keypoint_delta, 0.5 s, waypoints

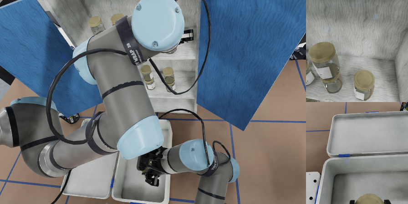R -155 714 157, -61 79 8, 13 0 99, 47. L -21 381 456, 1 71 71, 100 0 -1, 72. Camera 923, -15 84 53, 98 18 0

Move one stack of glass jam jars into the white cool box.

R497507495506500535494501455 L502499499495499499504500500
